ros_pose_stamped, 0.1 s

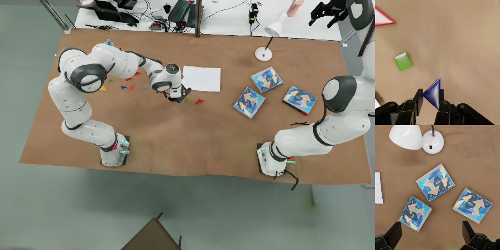R 547 -582 518, 0 5 -100, -3 -100 -5, 87. L 343 132 60, -1 0 -100, -81 59 1, 28. Camera -209 18 1172, 31 2 -95, 6 -100 0
right_pose: {position: {x: 0.5467, y: -0.5822, z: 0.5175}, orientation: {x: -1.000, y: 0.013, z: -0.002, w: 0.023}}
right_gripper: {position: 0.0874}
left_pose: {position: {x: 0.3427, y: 0.1317, z: 0.0600}, orientation: {x: 0.453, y: -0.891, z: -0.001, w: 0.003}}
left_gripper: {position: 0.0276}

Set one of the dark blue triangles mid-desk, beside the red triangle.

left_pose: {position: {x: 0.3187, y: 0.0675, z: 0.0575}, orientation: {x: 0.465, y: -0.886, z: 0.000, w: -0.001}}
left_gripper: {position: 0.0002}
